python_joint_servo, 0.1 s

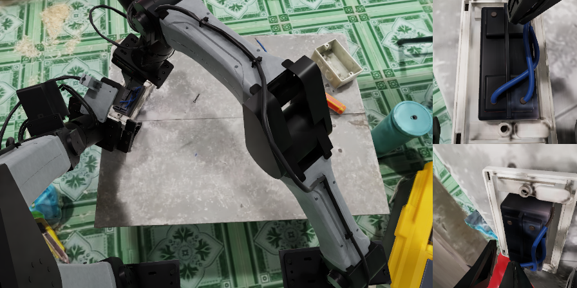R joints 35 144 130 -60 -28 70, 399 179 62, -7 52 -85, -51 -75 -42, 0. L joints 15 95 36 0 28 36, 346 219 14, 57 -33 -75, -48 -87 2, 97. Camera 75 47 640, 29 -6 -95, -8 -100 4
right.servo_j([0.617, 2.509, 2.268, -1.043, -0.487, 1.214])
right.gripper.move(0.000)
left.servo_j([0.269, 1.659, 0.631, 0.002, 0.495, 0.629])
left.gripper.move(0.097)

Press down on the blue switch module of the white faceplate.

right.servo_j([0.597, 2.356, 2.189, -1.072, -0.468, 1.196])
right.gripper.move(0.040)
left.servo_j([0.272, 1.611, 0.659, -0.040, 0.490, 0.623])
left.gripper.move(0.098)
